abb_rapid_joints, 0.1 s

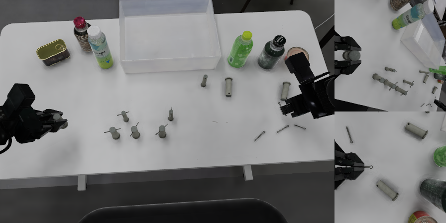R joints -41 -51 46 -82 -56 73 5, 472 -363 57, 20 10 -97, 38 -93 -1, 3. L joints -2 76 -27 -108 44 21 -28, 407 317 129, 40 -54 -74, -81 -59 -1, 20. Camera 143 11 846, 38 0 -93, 1 -100 0
T_ROB_R: MoveAbsJ [-41.4,-51.2,45.9,-82.1,-56.0,72.8,5.3], vmax, fine, tool0;
T_ROB_R: g_MoveTo 2.9;
T_ROB_L: MoveAbsJ [-1.9,76.5,-27.0,-108.3,44.0,21.5,-27.8], vmax, fine, tool0;
T_ROB_L: g_MoveTo 19.5;

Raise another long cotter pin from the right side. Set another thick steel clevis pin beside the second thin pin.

T_ROB_R: MoveAbsJ [-40.3,-55.0,49.2,-89.3,-53.3,68.0,9.5], vmax, fine, tool0;
T_ROB_R: g_MoveTo 0.0;
T_ROB_L: MoveAbsJ [-3.3,68.7,-25.2,-120.6,50.5,39.1,-10.4], vmax, fine, tool0;
T_ROB_L: g_MoveTo 0.0;
